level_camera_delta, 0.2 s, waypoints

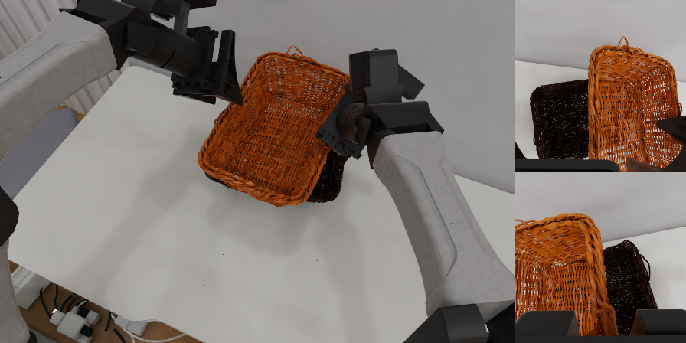R 118 564 409, -7 75 66, 82 42 -39, 13. L -57 507 452, 58 73 36, 80 -43 -42, 59. Camera 802, 0 85 52, 100 0 0

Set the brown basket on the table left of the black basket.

R500503500499500500487 L511528509497498502501
